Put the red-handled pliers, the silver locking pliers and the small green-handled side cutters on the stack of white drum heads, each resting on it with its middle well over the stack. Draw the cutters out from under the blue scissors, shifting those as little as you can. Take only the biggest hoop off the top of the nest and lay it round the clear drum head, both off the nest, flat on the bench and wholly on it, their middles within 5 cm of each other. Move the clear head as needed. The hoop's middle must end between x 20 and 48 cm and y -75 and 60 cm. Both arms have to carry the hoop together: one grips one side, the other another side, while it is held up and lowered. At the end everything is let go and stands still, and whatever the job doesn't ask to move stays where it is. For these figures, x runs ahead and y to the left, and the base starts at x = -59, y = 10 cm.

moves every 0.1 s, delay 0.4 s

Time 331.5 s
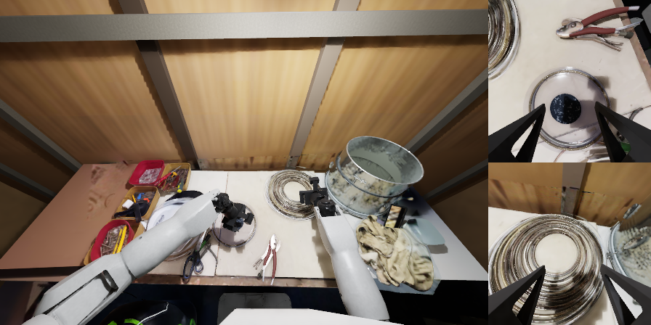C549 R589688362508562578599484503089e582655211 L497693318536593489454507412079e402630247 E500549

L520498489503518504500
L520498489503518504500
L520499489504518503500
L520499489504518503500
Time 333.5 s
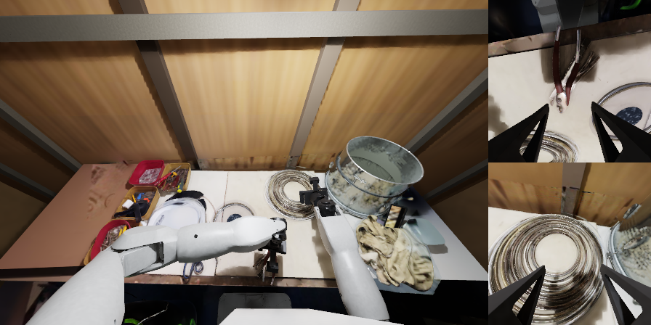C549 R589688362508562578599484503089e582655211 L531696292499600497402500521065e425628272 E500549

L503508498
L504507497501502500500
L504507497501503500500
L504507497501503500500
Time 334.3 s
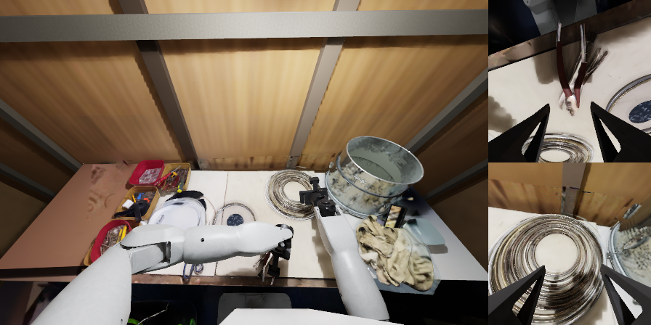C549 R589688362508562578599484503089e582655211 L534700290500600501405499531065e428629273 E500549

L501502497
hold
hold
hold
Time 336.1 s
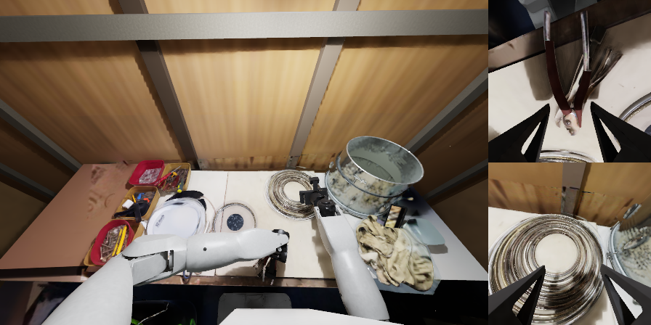C549 R589688362508562578599484503089e582655211 L533712290500600500405500532065e429634267 E500549

L500502496499500500460
L500501498500500500460
L500500500500500500460
L500500500500500500460
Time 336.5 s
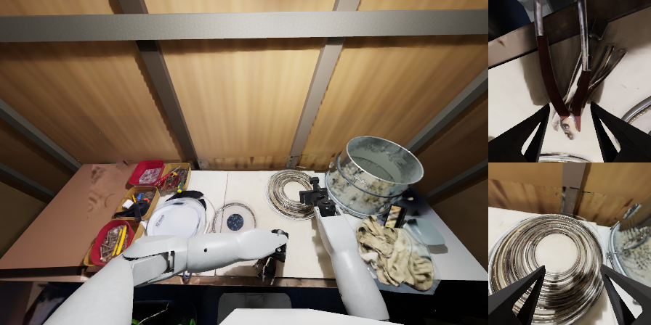C549 R589688362508562578599484503089e582655211 L532714290500600500405500533050e429634266 E500549

L500500500500500500460
hold
hold
hold
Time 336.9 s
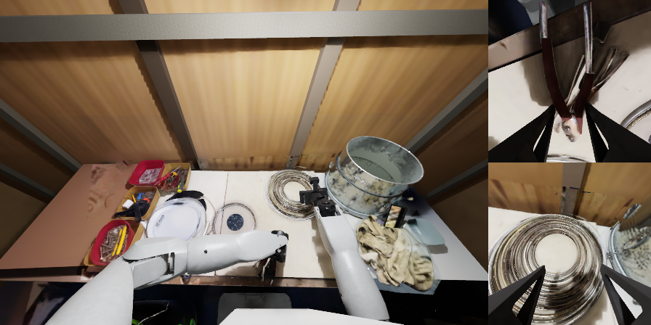C549 R589688362508562578599484503089e582655211 L533714290500600500406500533048e429635265 E500549

hold
L497479501500499500490
L495459502500498500490
L486457507500493499490
L475467517501489499490
L463485520501486501490
L458496518501485501490
L464500513500487501490
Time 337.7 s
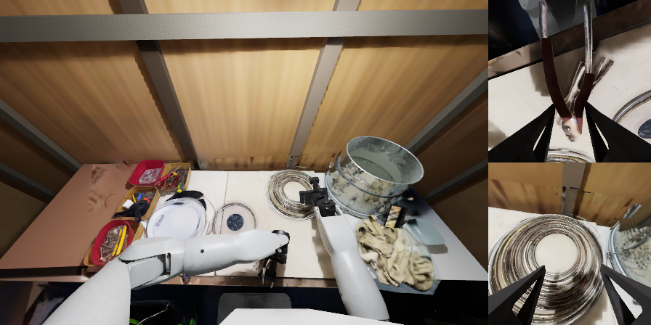C549 R589688362508562578599484503089e582655211 L532703288501600498404501530048e425633265 E500549

L466499513500487500490
L466500512499486500490
L468499512499487499490e476488494
L465499514500487500490e475487494
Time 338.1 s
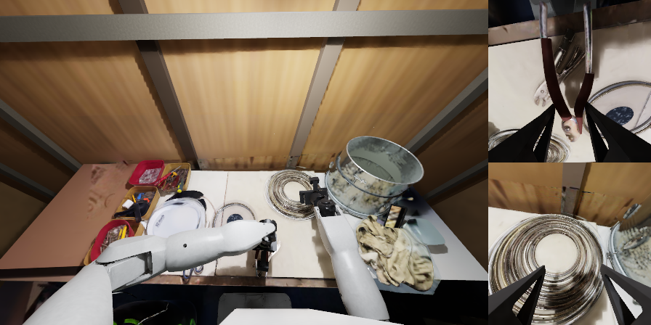C549 R589688362508562578599484503089e582655211 L517699297499600501401499510048e415629264 E500549

L463499515501486500490
L466497517501486500490
L466498515500487500490
L465500513499486500490
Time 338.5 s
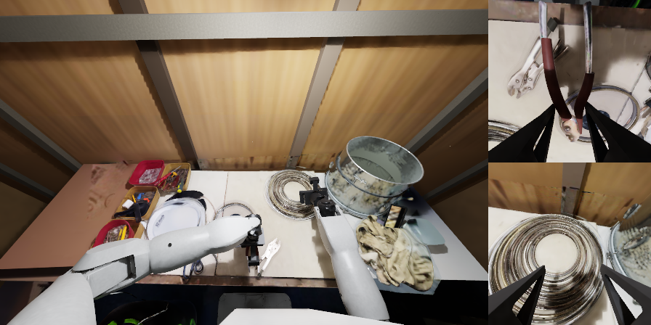C549 R589688362508562578599484503089e582655211 L505701300499600499400499492048e407626260 E500549

L466499514500486500490
L464500514500486501490
L464500514500486500490
L466499514500487500490
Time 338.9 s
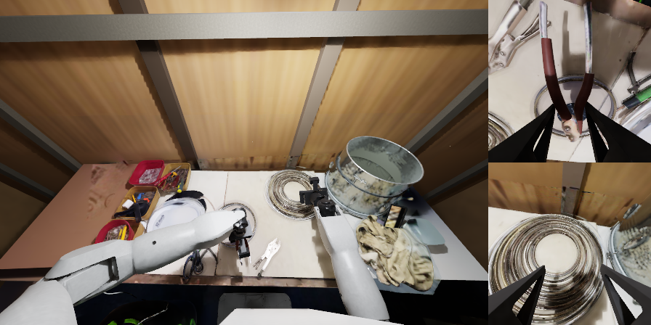C549 R589688362508562578599484503089e582655211 L492699308500600500404500473048e399622257 E500549

L464499514500487501490
L464500514500486500490
L466499515501486500490
L464499515500486501490
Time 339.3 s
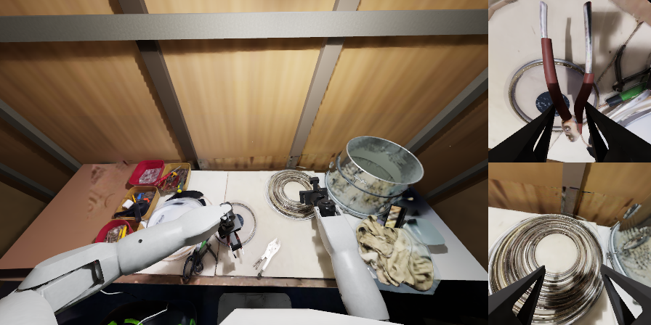C549 R589688362508562578599484503089e582655211 L479700312500600499411499455048e393618253 E500549

L464499514500486500490
L467498515501487500490
L465498514500486500490
L464499515500486500490
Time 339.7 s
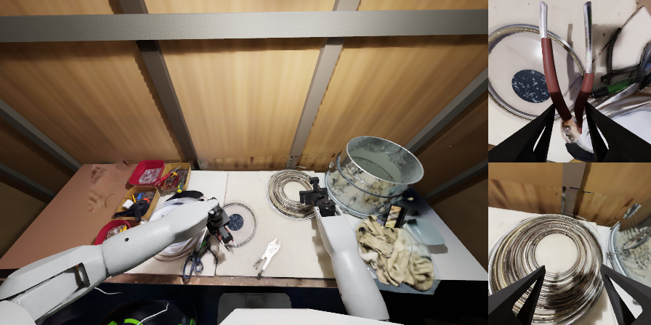C549 R589688362508562578599484503089e582655211 L466700317499600499421499439048e388615250 E500549

L465499515501487500490
L464499515500486501490
L464498514500485500490e494496493
L466498515500486500490
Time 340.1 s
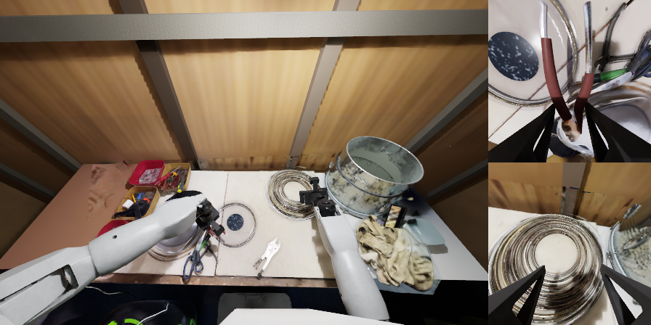C549 R589688362508562578599484503089e582655211 L454700323500600499434499425048e384612247 E500549

L465499514500487500490
L465500513500486500490
L467497515501486500490
L465496516501486501490
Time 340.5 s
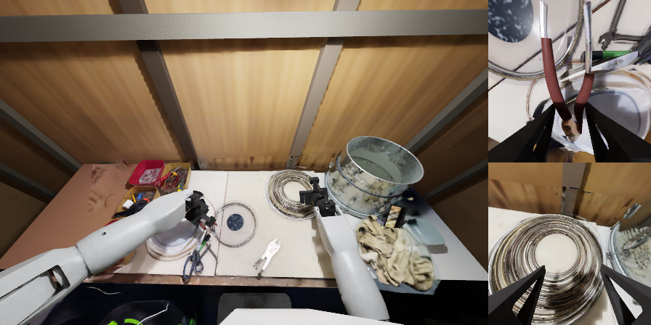C549 R589688362508562578599484503089e582655211 L440700329500600500450500414048e382610245 E500549

L464497517501486501490
L466498516501487500490
L466500515500487500490
L468501513500488500490
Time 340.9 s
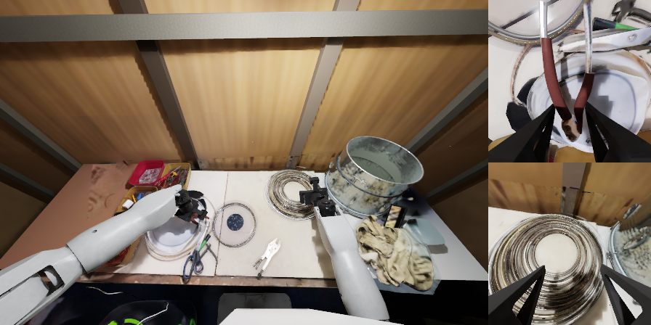C549 R589688362508562578599484503089e582655211 L428701333500600499467499406048e380609244 E500549

L473502512501490500490
L483500510501494500490
L490503507500497500490
L493506506
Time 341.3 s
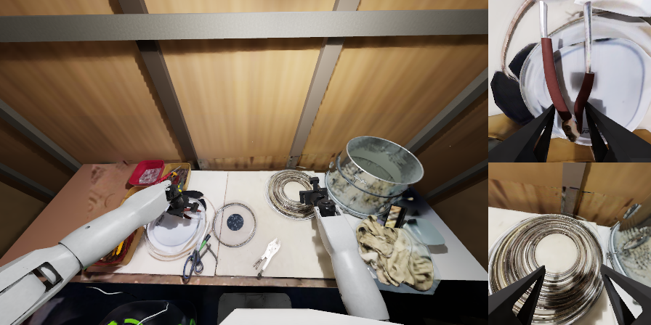C549 R589688362508562578599484503089e582655211 L415702338500600498484498401048e380608244 E500549

L495507507501498499490
L496506506
L496504505
L497503504
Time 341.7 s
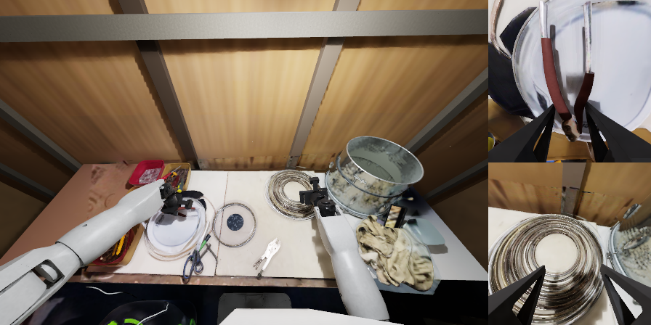C549 R589688362508562578599484503089e582655211 L408704340499600498490498401048e380609245 E500549

L497503505501499500490
L497503505
L497503504
L499501504501499500514
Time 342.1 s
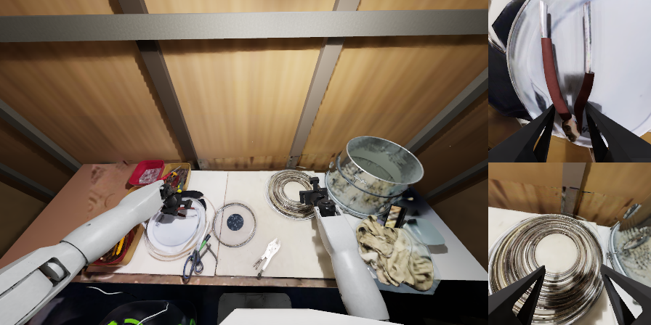C549 R589688362508562578599484503089e582655211 L407707341499600499491498400048e382610245 E500549

L499500503501499500512
L500499503501500500511
L500499502
hold
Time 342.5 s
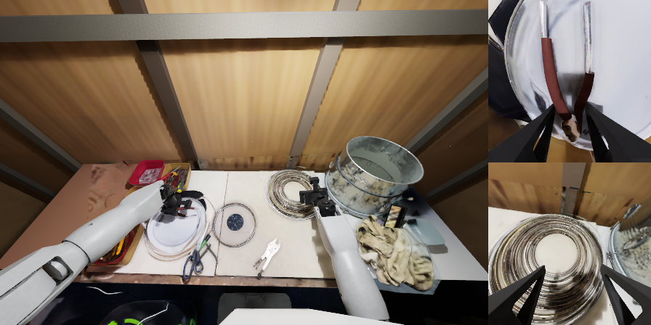C549 R589688362508562578599484503089e582655211 L406708342500600499492499400048e382611246 E500549

L500499502
hold
hold
hold
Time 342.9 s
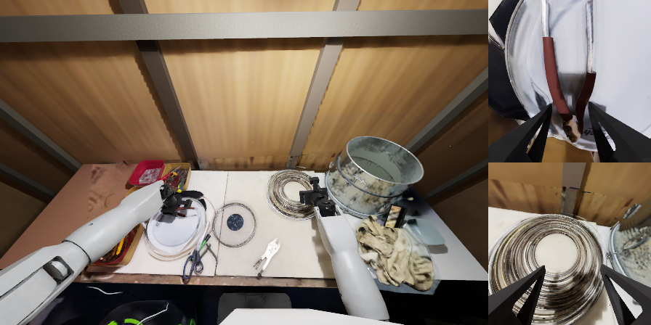C549 R589688362508562578599484503089e582655211 L406708342500600499492499400058e382611246 E500549

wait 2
L505483498500502500500
L509466496500505500500
L520470491500511500500
L523484489500515500500
L517496490499511500500
L523501487499512500500
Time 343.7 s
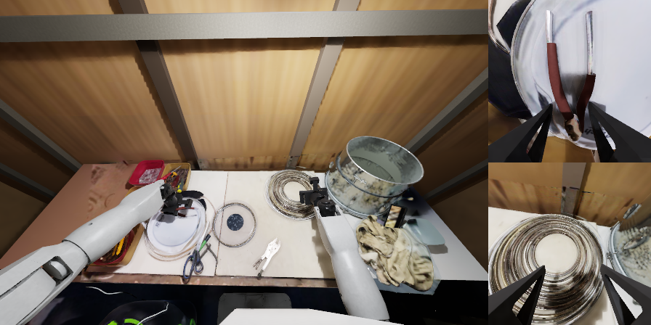C549 R589688362508562578599484503089e582655211 L410703342500600499488499401058e381609246 E500549

L528502484499515501500
L524501486499512500500
L526499487500513500500
L528500487500516500500
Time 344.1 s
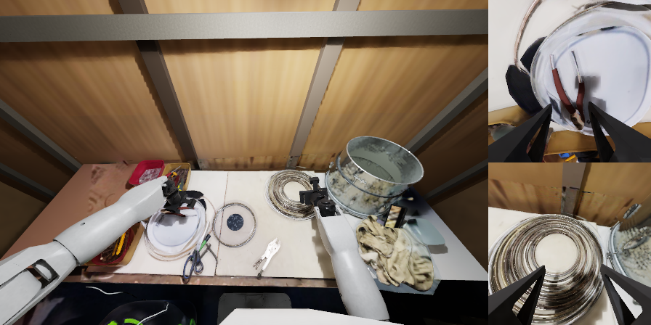C549 R589688362508562578599484503089e582655211 L417697341500600501473501404058e379606245 E500549

L525500488499513500500
L525501487499512500500
L529500487500515500500
L524499489500512500500
